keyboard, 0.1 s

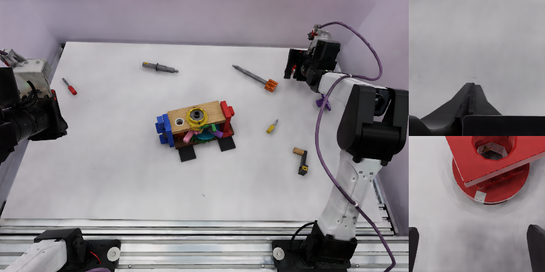R 372 652 619, 6 53 85, 100 0 -7, 77. L -322 488 279, -7 71 70, 100 0 10, 0. Camera 704, 3 89 46, 100 -3 0

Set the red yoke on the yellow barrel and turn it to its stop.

R> f2 w2
